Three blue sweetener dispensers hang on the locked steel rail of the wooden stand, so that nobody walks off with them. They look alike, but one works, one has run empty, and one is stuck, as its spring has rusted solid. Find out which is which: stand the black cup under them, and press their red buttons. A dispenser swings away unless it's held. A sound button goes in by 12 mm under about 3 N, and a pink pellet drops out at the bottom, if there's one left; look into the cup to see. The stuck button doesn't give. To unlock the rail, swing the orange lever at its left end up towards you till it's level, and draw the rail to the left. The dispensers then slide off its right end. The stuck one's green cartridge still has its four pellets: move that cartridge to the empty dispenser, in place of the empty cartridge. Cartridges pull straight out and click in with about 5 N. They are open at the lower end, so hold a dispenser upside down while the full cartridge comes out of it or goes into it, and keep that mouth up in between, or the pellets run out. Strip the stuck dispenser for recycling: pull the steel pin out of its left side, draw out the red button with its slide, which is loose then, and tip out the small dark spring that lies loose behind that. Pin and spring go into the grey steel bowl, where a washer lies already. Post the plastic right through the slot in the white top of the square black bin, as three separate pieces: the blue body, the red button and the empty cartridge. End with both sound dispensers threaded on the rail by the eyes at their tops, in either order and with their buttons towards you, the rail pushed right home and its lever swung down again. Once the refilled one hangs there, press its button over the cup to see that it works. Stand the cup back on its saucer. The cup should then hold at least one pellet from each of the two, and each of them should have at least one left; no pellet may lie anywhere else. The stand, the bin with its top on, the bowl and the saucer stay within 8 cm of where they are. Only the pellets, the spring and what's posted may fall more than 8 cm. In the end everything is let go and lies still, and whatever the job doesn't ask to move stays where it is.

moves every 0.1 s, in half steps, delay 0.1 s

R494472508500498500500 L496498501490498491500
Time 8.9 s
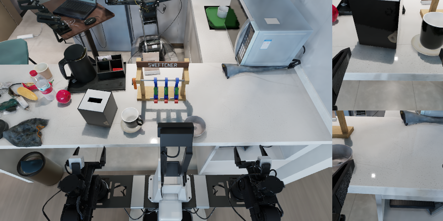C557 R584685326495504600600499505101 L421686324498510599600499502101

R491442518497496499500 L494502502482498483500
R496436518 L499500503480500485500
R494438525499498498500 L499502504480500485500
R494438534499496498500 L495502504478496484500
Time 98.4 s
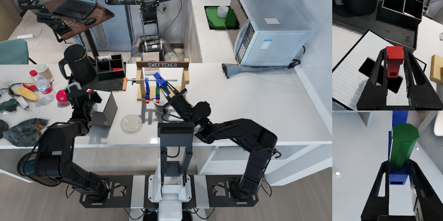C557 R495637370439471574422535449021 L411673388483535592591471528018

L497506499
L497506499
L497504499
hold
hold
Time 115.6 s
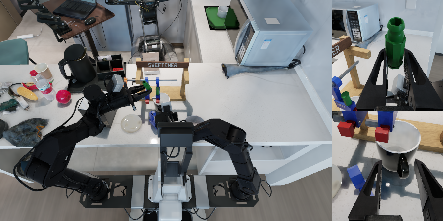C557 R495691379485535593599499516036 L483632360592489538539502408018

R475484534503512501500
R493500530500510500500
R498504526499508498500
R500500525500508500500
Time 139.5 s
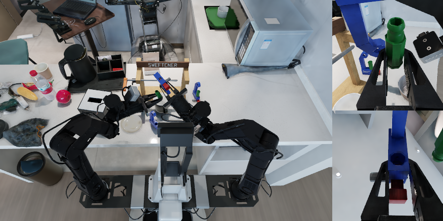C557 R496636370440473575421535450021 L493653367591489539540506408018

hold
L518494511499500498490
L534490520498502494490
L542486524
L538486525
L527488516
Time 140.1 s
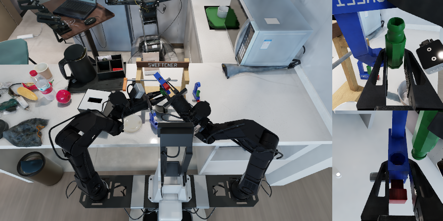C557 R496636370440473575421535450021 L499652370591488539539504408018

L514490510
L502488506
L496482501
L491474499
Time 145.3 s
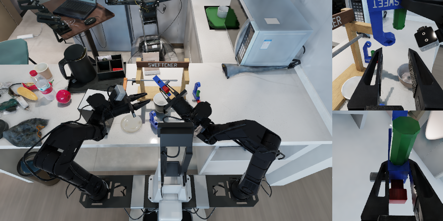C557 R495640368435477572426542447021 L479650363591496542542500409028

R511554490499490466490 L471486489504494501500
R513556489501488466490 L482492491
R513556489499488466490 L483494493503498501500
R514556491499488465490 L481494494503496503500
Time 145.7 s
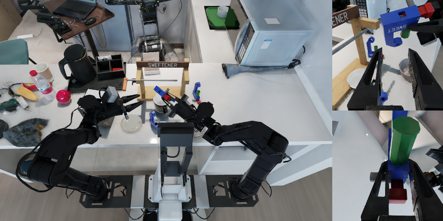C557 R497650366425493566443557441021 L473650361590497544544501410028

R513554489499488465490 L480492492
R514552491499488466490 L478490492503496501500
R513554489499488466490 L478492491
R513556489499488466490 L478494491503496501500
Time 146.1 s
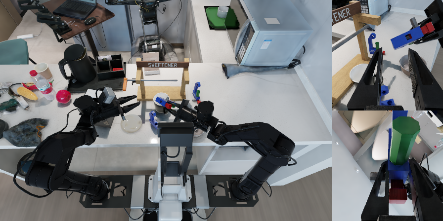C557 R498662363419513558466569436021 L470650360589500545545501411028

R511556490499486466490 L478494492
R508532497535482459490 L478494492503496503500
R505506503570478451490 L477496493501496504500
R502494506581476452490 L478494492501496504500
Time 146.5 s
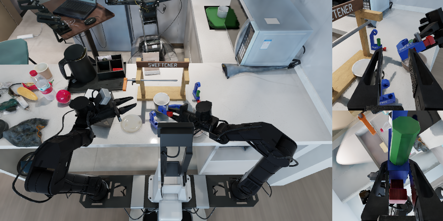C557 R500671360419528551497586448021 L466651359589502546546500411028

R499494504580474450490 L478494492503494503500
R499496503580474450490 L478492492505494503500
R501496502580474450490 L478494492503496503500
R501494502581474452490 L479498494
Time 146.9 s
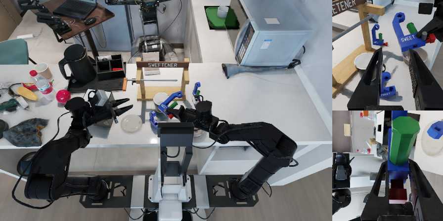C557 R500671360419528551538592510021 L463652358588505548548500412028

R501494504581474452490 L480498496503496503500
R506508513551496462490 L480500496502494506500
R514520523519520475490 L479500494501494504500
R516528522511524475490 L481496494503494503500
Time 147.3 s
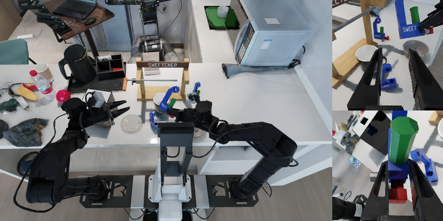C557 R502671363423529557561562550021 L459654357587508549549499413028

R511528521511522475490 L482500496504494505500
R513528525511524477490 L482502496501496504500
R513526525511524477490 L482502496501496504500
R513528525511524475490 L482502498502494506500
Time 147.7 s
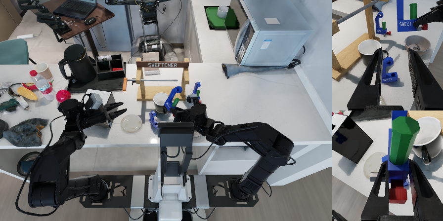C557 R506676368441535573579546541021 L456656356585511551551499414028

R513528525511524475490 L482502498502494506500
R513528525511524477490 L484502497502496506500
R511528526509524478490 L485504499502496506500
R511528526511524477490 L485504499501494504500
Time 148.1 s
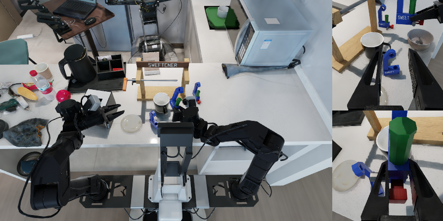C557 R510681373463537585592528528021 L453659355584516552553499415028

R513528525511524475490 L485504499501494504500
R513530527511524475490 L485508501502494506500
R512528530511524475490 L486512503500494506500
R511524547508522480490 L488510502500496506500
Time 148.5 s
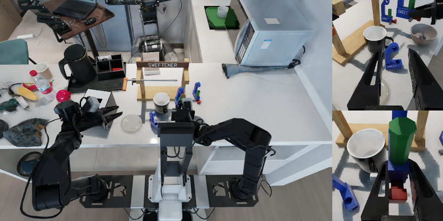C557 R515686379485534593599509512021 L451662355582519554555499417028

R508520556508516485490 L488506502499496504500
R511514558507516489490 L491504503
R510510549503510495490 L492502503501496504500
R503504539 L492502503
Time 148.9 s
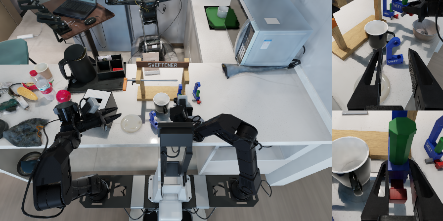C557 R516690387498531595600498503021 L450664355581522555557498418028

R503500535 L492500503
R501502529 L494498502
R501504523 L494498502
R503504520 L494498502503496503500
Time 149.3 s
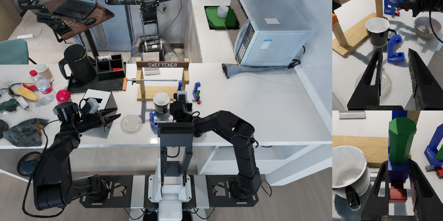C557 R516690393499530595600498502021 L449665355580523556558499418028

R503502520 L494500502
R503504520
R503504520 L496498501
R503504514 L496498501
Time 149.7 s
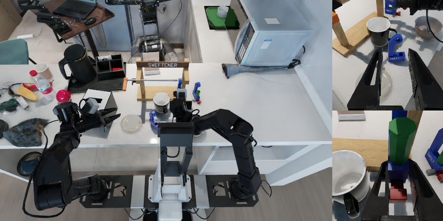C557 R516690396499530595600498502021 L448665355580523556558499418028

R503502508
R501502504
R501504504
R501504504
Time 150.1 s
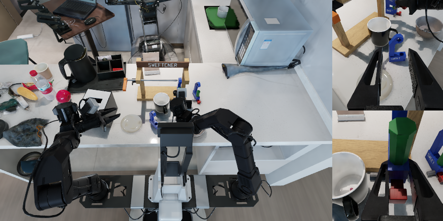C557 R516690397499531595600498502021 L448665355579523557558499419028

R501504504
R501502504
hold
hold
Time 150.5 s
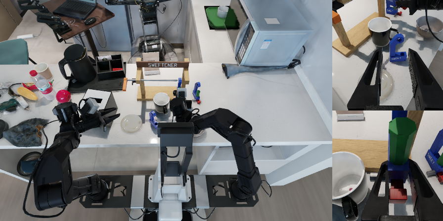C557 R516690397499531595600498502021 L448665355579523557558500419028

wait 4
R497498499
R494498500
R485498499
R478500497
R482500496
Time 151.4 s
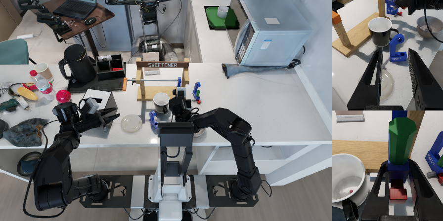C557 R515690398500531595600497501021 L448665355579523557558500419028

R479500494
R482500498
R480500496
R480498496
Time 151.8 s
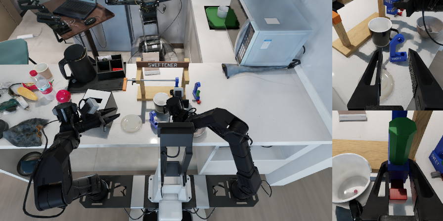C557 R512690398500531595600497501021 L448665355579523557558500419028

R480498496
R480498496
R485496494
R490496495
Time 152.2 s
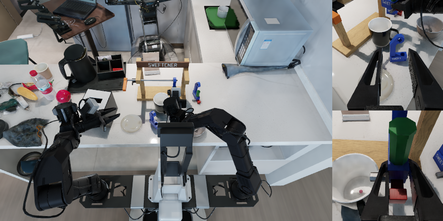C557 R510690398500531595600497501021 L448665355579523557558500419028

R494498496
R497498497
R497498497
R497498497
R497498497
R497498497
R497498497
R497498497
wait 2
R472498499
R447498499501500502490
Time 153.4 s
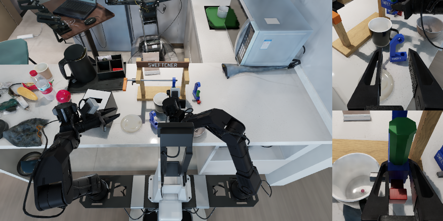C557 R509690397500531595600497501021 L448665355579523557558500419028

R426498500
R427500501
R440502503
R453502503
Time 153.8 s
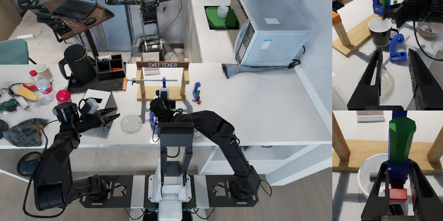C557 R495690397499530595600498502021 L448665355579523557558500419028

R470502506
R479502505
R491502505498502501518
R500502506498502501518
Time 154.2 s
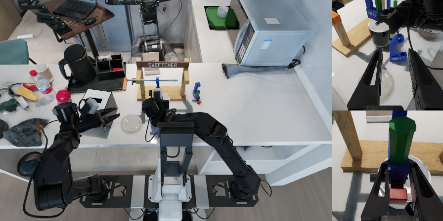C557 R489690397499530595600499502022 L448665355579523557558500419028

R506504506499502498514
R508512504
R508514504
R506512504
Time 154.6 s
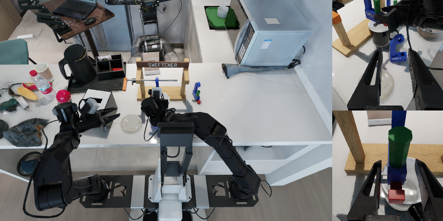C557 R488688397499529596600500501037 L448665355579523557558500419028

R506512504
R504500475
R504490448
R507484445499496498500
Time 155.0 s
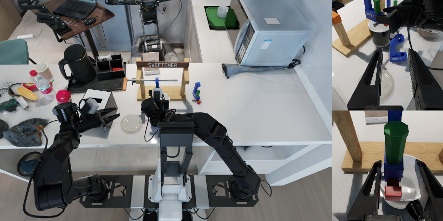C557 R489689395501530595600499500037 L448665355579523557558500419028

R509480457500494500500
R542492486498494501500
R565502506498492501500
R568504513
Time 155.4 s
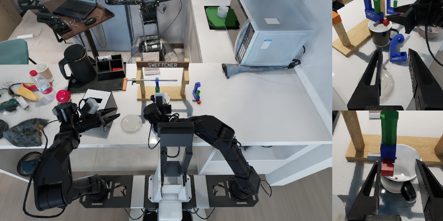C557 R493687388495531595600499506037 L448665355579523557558500419028

R572504514499498498500
R571506512497492499500
R583502514498494501500
R563500511
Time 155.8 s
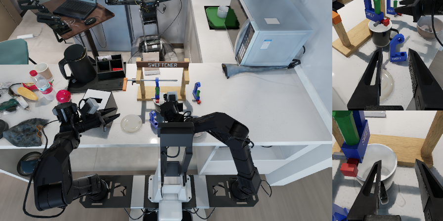C557 R505687390490532594599499511037 L448665355579523557558500419028

R558506510500496500500
R563510511498492501500
R585512516497496499500
R561506511
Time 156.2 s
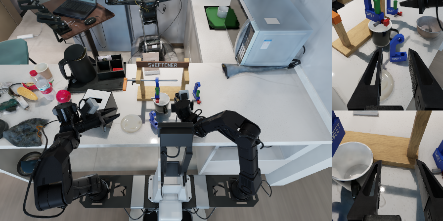C557 R517689392485533593599500516037 L448665355579523557558500419028

R554518511500498500500
R554532516500494500500
R572542520497496499500
R553530514
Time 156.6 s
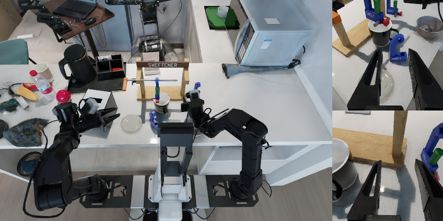C557 R527692395481532593598500520037 L448665355579523557558500419028

R545540514
R542550518500496500500
R554568522
R543552515
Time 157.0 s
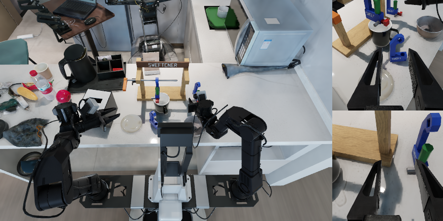C557 R536698398478531593597501523037 L448665355579523557558500419028

R539550514495500497500
R537548517497496499500
R547556520497498499500
R536548513
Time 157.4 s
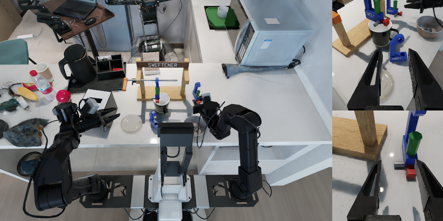C557 R543707402476532592597501525037 L448665355579523557558500419028

R521534518
R510524522
R506520525499498498500
R506514523
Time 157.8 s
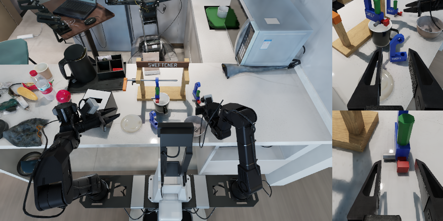C557 R546714405476534591597500525037 L448665355579523557558500419028

R504512520
R503512516
R505512515498498501500
R505510515
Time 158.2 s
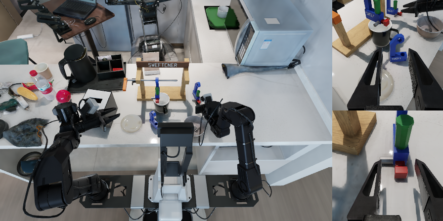C557 R546716408475533591596500526037 L448665355579523557558500419028

R508510516
R503508509
R504506505
R503504503
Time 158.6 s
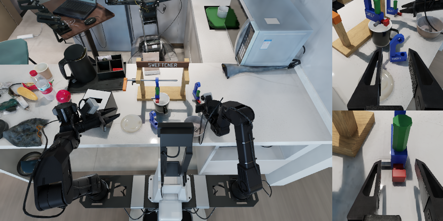C557 R547717410475534591596501527037 L448665355579523557558500419028

R503502503
R503502503
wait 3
L515524508497498503500
L530550515495498504500
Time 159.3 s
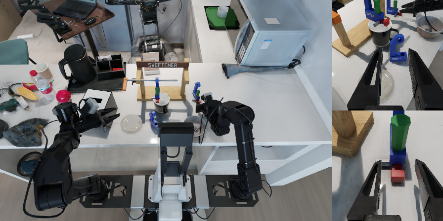C557 R547717410475534591596500527037 L448665356578523558560501420028

L539554510494502502500
L538560513492502503500
L541564516493500504500
L543570515491500505500
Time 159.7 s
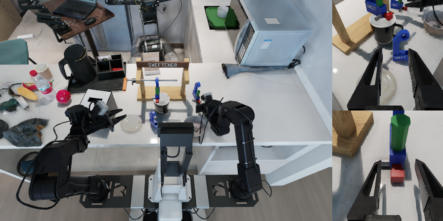C557 R547717410475534591596500527037 L454674360575525560562502422028

L544574513489502506500
L543574515489500506500
L541574516489500506500
L543576515489500506500
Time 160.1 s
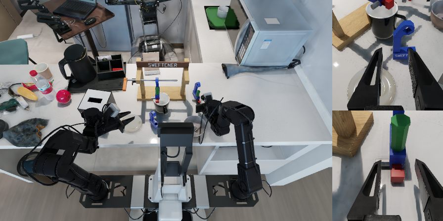C557 R547717410475534591596500527037 L461686364573530562564502423028

L543576515489500506500
L542574513489502506500
L528554508491502503500
L526540508492502503500
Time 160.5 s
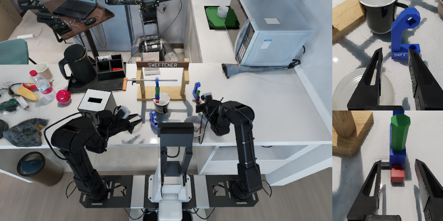C557 R547717410475534591596500527037 L468697368571534562565501424028

L526530514
L528526514
L524522515
L521518512
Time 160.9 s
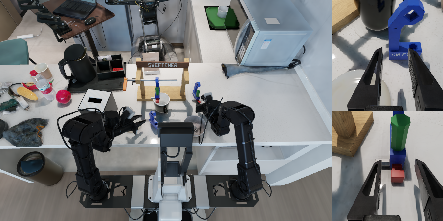C557 R547717410475534591596500527037 L471702370570536561565500424028

L518514511498500501500
L516512509
L515510508
L515510508
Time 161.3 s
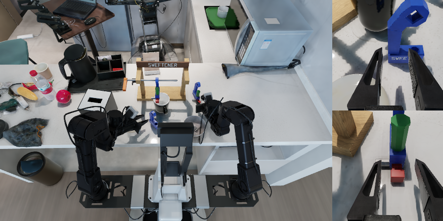C557 R547717410475534591596500527037 L474704372570537561566500425028

L515510508
L510506505
L507504502
L505502503
